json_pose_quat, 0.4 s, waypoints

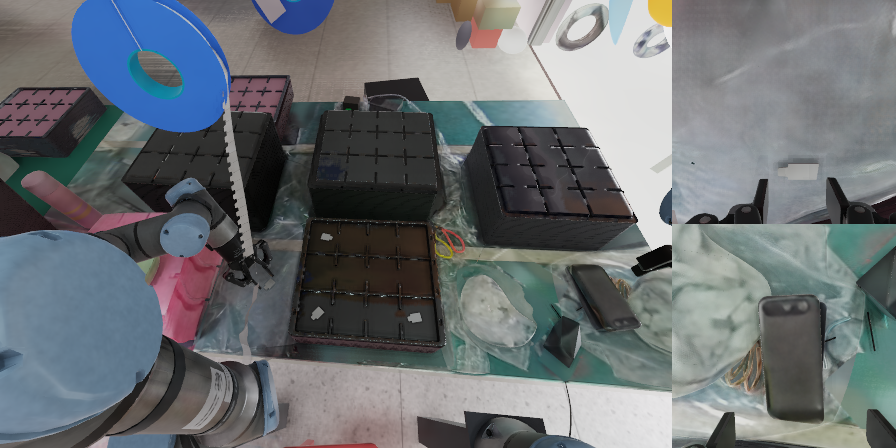R 363 -623 181, 0 0 -100, -16 99 0, 87. L 342 259 39, -28 -40 -87, 82 -57 0, 43. Camera 76 -1 764, 53 9 -84, 8 -100 -5
{"right": {"position": [0.363, -0.623, 0.181], "rotation": [0.002, -0.080, 0.997, 0.000], "gripper": 0.087}, "left": {"position": [0.342, 0.259, 0.039], "rotation": [0.118, 0.858, 0.446, -0.226], "gripper": 0.043}}

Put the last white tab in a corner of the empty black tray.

{"right": {"gripper": 0.088}, "left": {"position": [0.335, 0.247, 0.022], "gripper": 0.044}}
